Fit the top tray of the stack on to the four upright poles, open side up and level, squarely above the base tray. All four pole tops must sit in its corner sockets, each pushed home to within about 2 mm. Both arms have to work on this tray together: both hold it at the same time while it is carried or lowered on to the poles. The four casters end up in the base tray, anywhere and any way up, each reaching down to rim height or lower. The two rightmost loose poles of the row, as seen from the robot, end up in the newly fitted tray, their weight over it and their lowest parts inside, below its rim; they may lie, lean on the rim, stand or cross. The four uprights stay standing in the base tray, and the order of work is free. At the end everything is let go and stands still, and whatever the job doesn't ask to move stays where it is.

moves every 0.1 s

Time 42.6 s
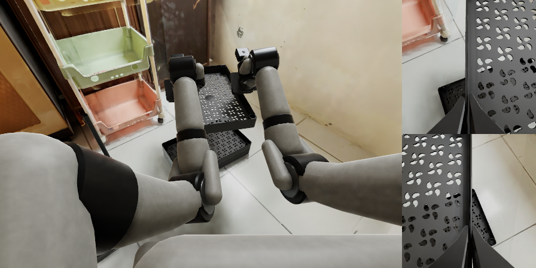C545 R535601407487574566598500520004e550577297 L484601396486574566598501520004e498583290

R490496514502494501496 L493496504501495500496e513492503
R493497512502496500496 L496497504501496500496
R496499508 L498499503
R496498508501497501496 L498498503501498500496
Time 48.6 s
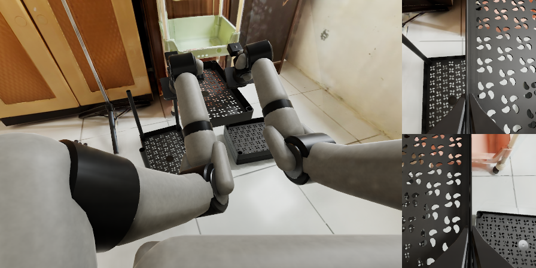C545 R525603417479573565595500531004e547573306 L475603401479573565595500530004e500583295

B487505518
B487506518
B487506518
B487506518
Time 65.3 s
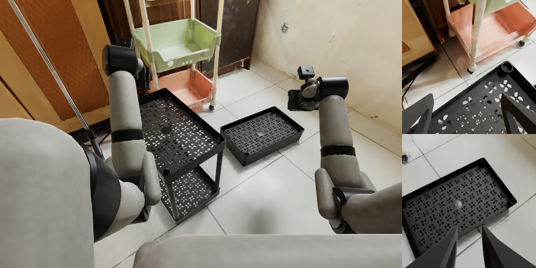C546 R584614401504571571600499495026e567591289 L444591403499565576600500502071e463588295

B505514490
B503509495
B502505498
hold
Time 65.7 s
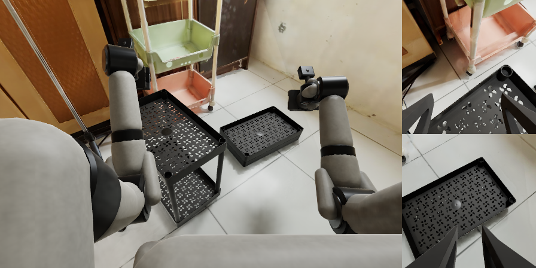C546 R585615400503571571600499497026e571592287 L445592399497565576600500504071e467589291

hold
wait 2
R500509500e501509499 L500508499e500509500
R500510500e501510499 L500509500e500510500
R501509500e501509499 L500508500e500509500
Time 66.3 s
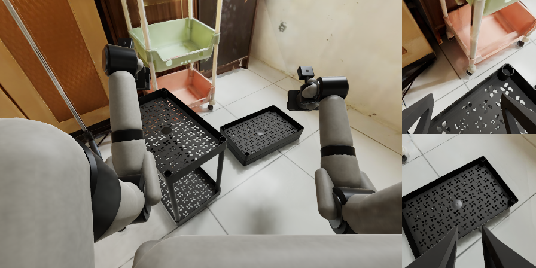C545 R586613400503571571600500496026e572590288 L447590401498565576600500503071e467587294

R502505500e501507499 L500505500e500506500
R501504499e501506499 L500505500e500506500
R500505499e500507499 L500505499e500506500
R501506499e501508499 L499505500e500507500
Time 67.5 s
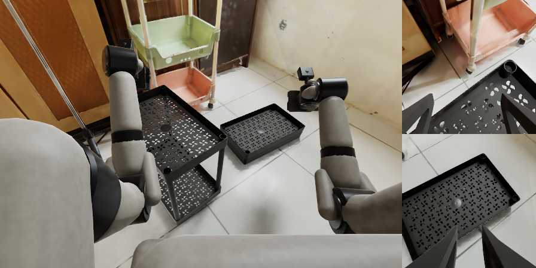C545 R586610402502571571600500497026e572587290 L446586402498565576600499503071e467584294

R501502499e500504499 Le500504500
Re501504500 Le500503500
Re501504500 Le500503500
Re501504500 Le500503500
Re501504500 Le500503500
hold
hold
hold
hold
hold
hold
R500502500
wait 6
L496501488501502500500
L492501476502504500500
L485504458503507500500
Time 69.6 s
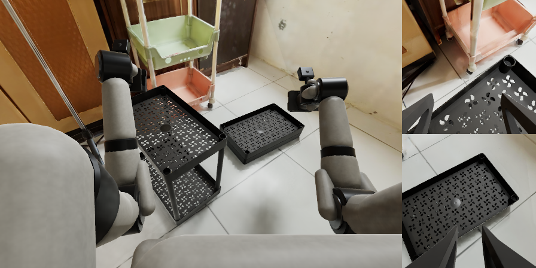C545 R586610402503571571600500497026e572587290 L445584396501562579600500499071e463587288

L482508445503510499500
L475509436503510499500
L476510434503511500500
L480508435504512500500
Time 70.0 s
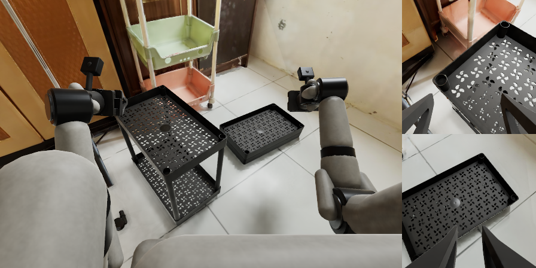C545 R586610402503571571600500497026e572587290 L435585371513556582599498485071e450596265

L482507436504512500500
L483507436503512499500
L480503428504513500500e462481403
L476503421505514501500e488484405
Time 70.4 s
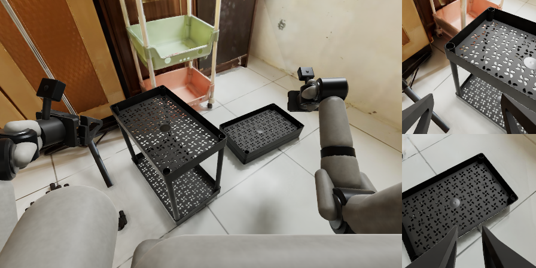C545 R586610402503571571600500497026e572587290 L425583347526548584596500471071e440595236

L483511425503514500500e512490422
L484514432502513498500
L480510435503511497500
L483515442502511498500
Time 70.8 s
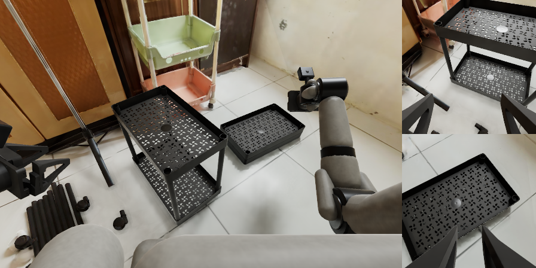C545 R586610402503571571600500497026e572587290 L418585320541543581588503453071e447592212

L486522448500511499500
L497539470496512502500e513503489
L504551489493510506500e506505498
L514560504491511506500
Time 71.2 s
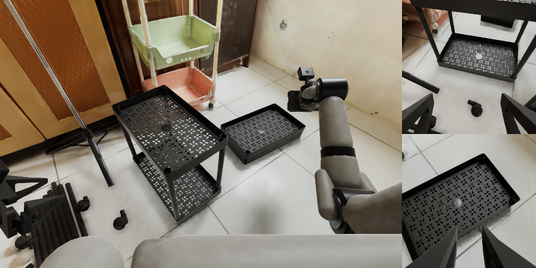C545 R586610402503571571600500496026e572587290 L417602310550550571580504440071e452591207

L515561508491511508500
L514567510489510508500
L513566509489510509500e490506512
L513565510490511509500e491509518
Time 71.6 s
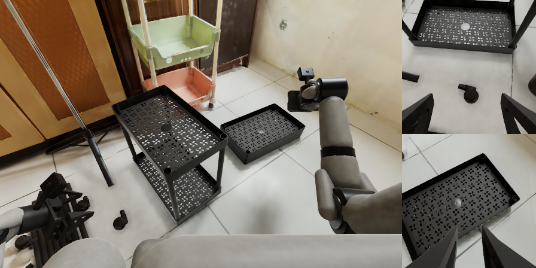C545 R586610402503571571600500496026e572587290 L424629312553566554570503428071e447591209

L513563513491510508500
L511558513492509508500
L509552512492509508500
L505538510494507506500
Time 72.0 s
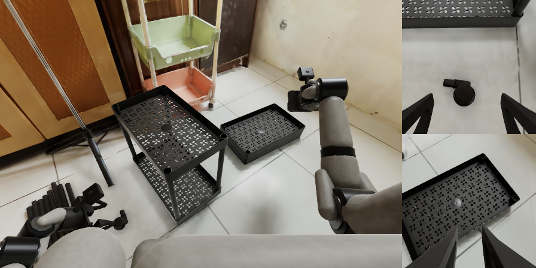C545 R586610402503571571600500496026e572587290 L430653316552576538560499420071e441592216

L502525509496505505500e497507517
L499511507499503503500e502507510
L502503504
hold
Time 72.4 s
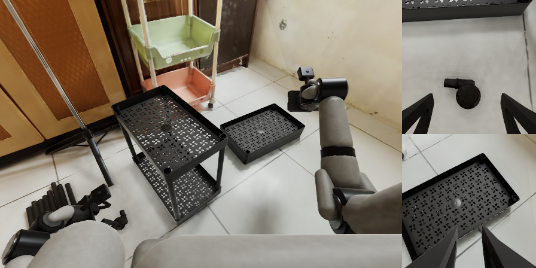C545 R586610402503571571600500497026e572587290 L429657318550579535558501418071e441593219

hold
hold
hold
hold
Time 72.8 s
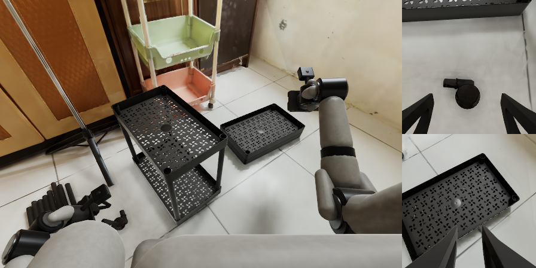C545 R586610402503571571600500497026e572587290 L429657317550579535557500418071e441593219

hold
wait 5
L501512501500500500496
L501523501
L500530501500499501492
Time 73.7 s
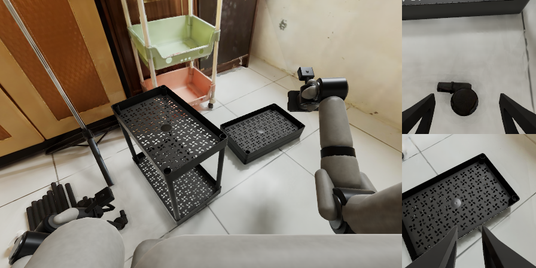C545 R586610402503571571600500497026e572587290 L431663317552578534557498418066e440594222

L497530502500499502495
L498524503
L497519503
L497515503
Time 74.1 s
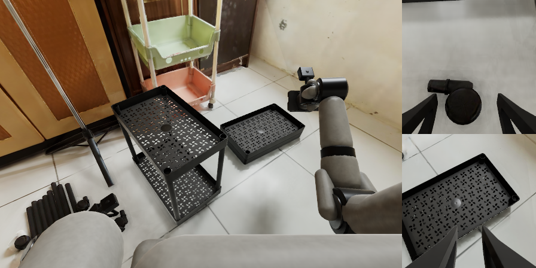C545 R586610402503571571600500497026e572587290 L431672317552579534557498418063e440595225

L497514502
L497508502
L497503502
L498501503501499501460
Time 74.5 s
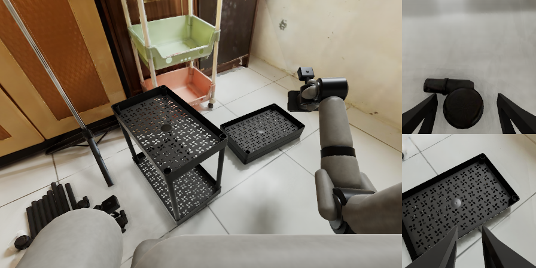C545 R586610402503571571600500496026e572587290 L431675318551579534557498418056e440595227

L498501502501499501460
L498501501500500501460
L498501500500500501470
L499501500500500500470
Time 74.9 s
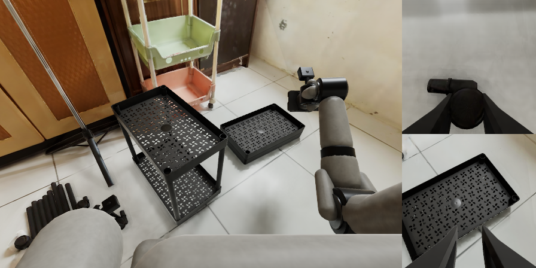C545 R586610402503571571600500496026e572587290 L431675318551579534557499418031e441595227

L499502500500500500470
L500493500
L499484500
L500475499
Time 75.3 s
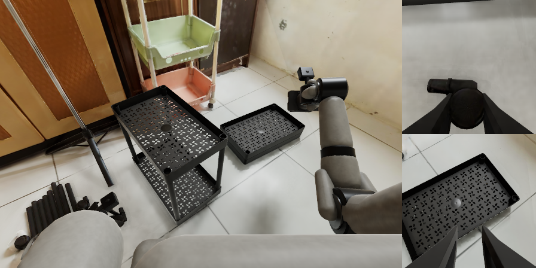C545 R586610402503571571600500496026e572587290 L430671319550579536557501418031e441595226

L501473497
L502479496
L502486496
L502495495
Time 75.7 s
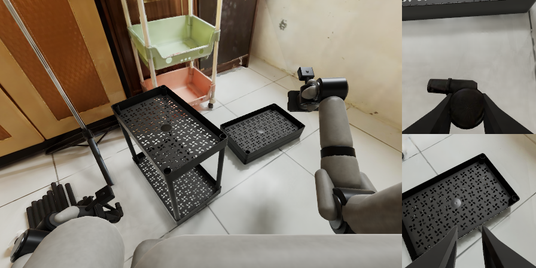C545 R586610402503571571600500496026e572587290 L430661319550579536557501418031e441594222

L501500496e505504498
L501502496e504504499
L501502498
hold
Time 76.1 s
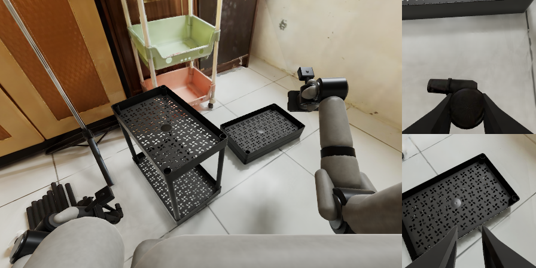C545 R586610402503571571600500496026e572587290 L430661318551579535557500418031e441594221

hold
hold
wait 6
L503501507501495499490
L507500514503490497490
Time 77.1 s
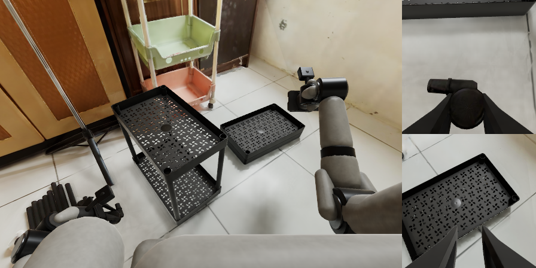C545 R586610402503571571600500496026e572587290 L431661318550579535559499419031e442595221

L514500526507484495490
L519500534508480493490
L524498543509478492490
L524497549510478493490
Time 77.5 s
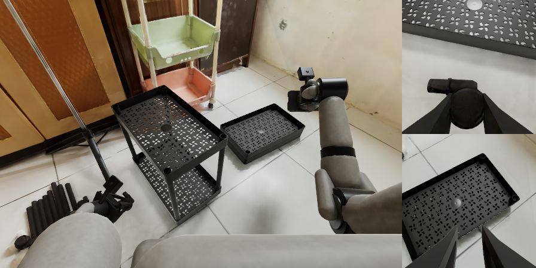C545 R586610402503571571600500497026e572587290 L438661333543569558581499441031e453601225

L526497554508482495490
L526498556506486496490
L524497557505492498490
L523501553503495499490
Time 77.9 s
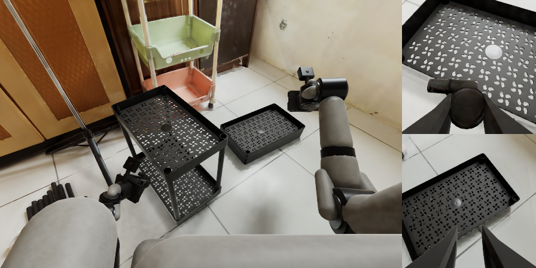C545 R586610402503571571600500496026e572587290 L449660354536563569589499455031e461605238

L522501551
L523501550
L519502546
L518505542
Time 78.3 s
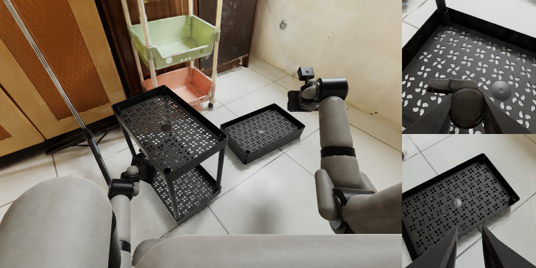C545 R586610402503571571600500496026e572587290 L457662372535562570590499457031e463605255

L516510534
L515513530
L512515525
L511515522
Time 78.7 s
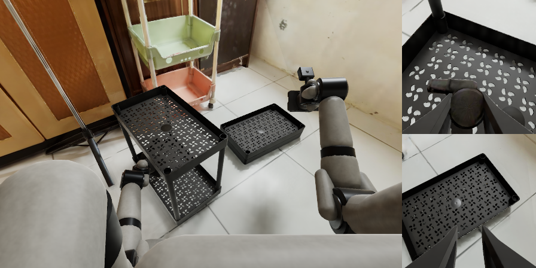C545 R586610402503571571600500496026e572587290 L461668381534563570590498457031e465601267

L511513520
L510511519
L506505513
L501499508
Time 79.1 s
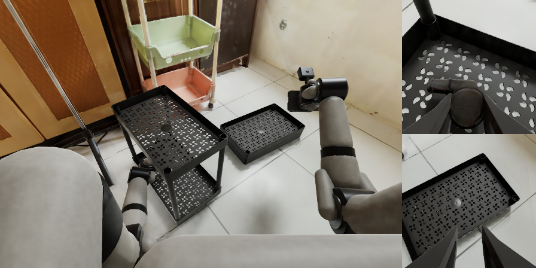C545 R586610402503571571600500496026e572587290 L465672387535562570590498456031e466597276

L498500503501500501529
L498501501501500501529
L498501502501500501525
L499501502501500501507
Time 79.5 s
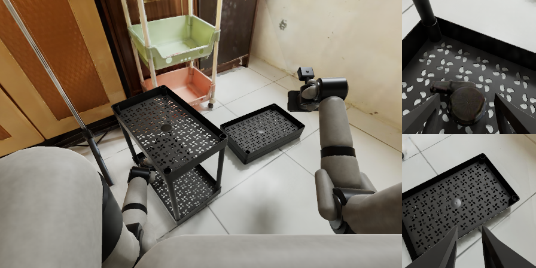C545 R586610402503571571600500496026e572587290 L465672387535562570590499456057e466597276

L499501501
hold
hold
L500502500
L500502500
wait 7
L500502500
L500502499
L500502499
L500503499
L497495491
L493485483
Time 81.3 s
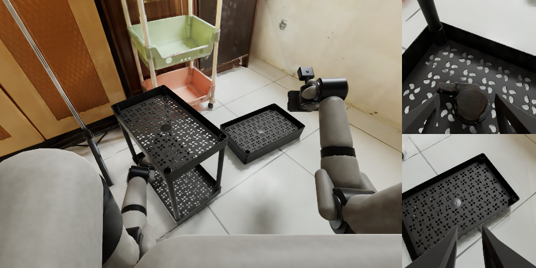C545 R586610402503571571600500496026e572587290 L464670387534561571590501457058e466598275

L489481472
L489484463
L487492458497501499500
L485497458
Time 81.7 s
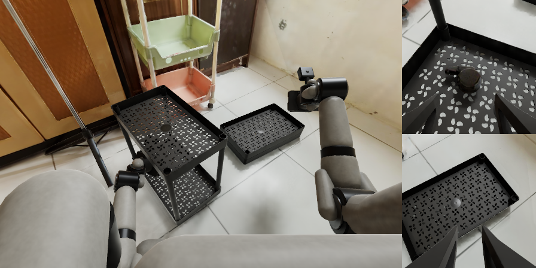C545 R586610402503571571600500496026e572587290 L458659375534561572590501456058e463604256

L478503451
L477506446
L472509441
L468508440497500499500
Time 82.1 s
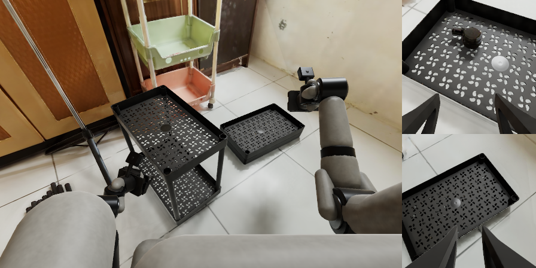C545 R586610402503571571600500496026e572587290 L446659354534562571590500457058e460605239

L458504450496500501500
L453502459495501502500e479492476
L445498474494501502507e471490492
L440498483493501503507
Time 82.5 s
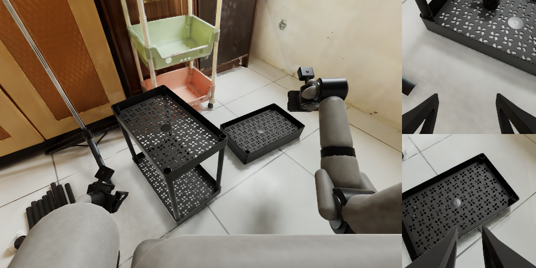C545 R586610402503571571600500496026e572587290 L425659339531568566591499458062e452602231

L437499489492500503507
L438496494492501503500
L442494497493501503505
L445494498494501503500
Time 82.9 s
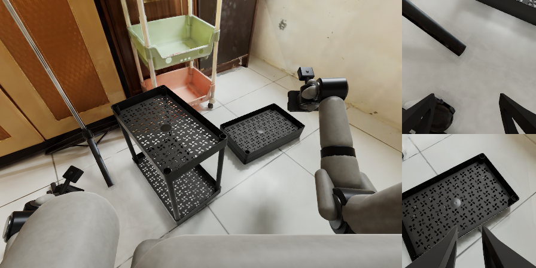C545 R586610402503571571600500496026e572587290 L400659336527577558591499458068e441597238

L460495499496501502500
L471496499497500502500
L488498500
L497501500
